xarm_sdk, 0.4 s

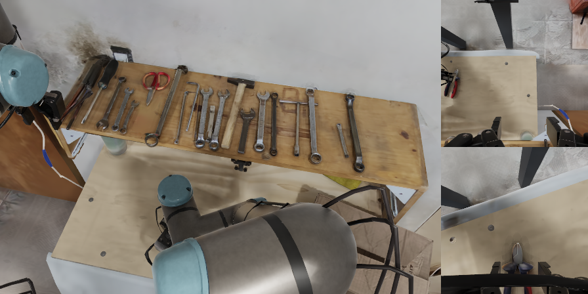R 358 74 88, 0 0 -100, 33 95 0, 49. L 419 380 480, 1 0 -100, 0 100 0, 60. Camera -7 -104 1085, 58 12 -80, 21 -98 0
right.set_servo_cartesian([358.3, 73.6, 88.3, -179.9, 0.0, 160.9])
right.set_gripper_position(471)
left.set_servo_cartesian([419.1, 379.8, 479.6, 179.9, 0.3, -179.9])
left.set_gripper_position(579)

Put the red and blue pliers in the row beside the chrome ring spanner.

right.set_servo_cartesian([354.3, 75.1, 74.3, -180.0, -0.1, 160.8])
right.set_gripper_position(474)
left.set_servo_cartesian([419.1, 379.7, 479.6, 179.9, 0.3, -179.9])
